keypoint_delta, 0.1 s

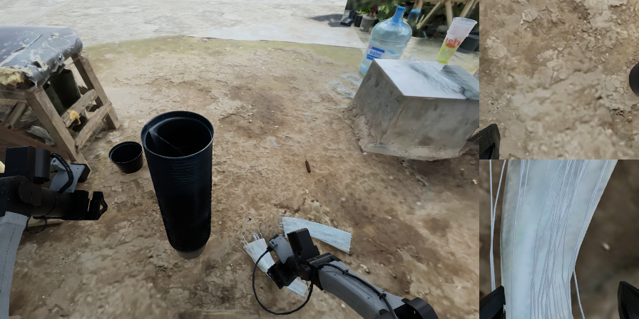R 150 822 307, -35 88 31, 75 7 65, 75. L -389 539 348, 0 87 49, 100 1 0, 98. Camera 861, 2 71 70, 100 -3 0

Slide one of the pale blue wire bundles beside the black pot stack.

R469477503514487546443473501 L500500500
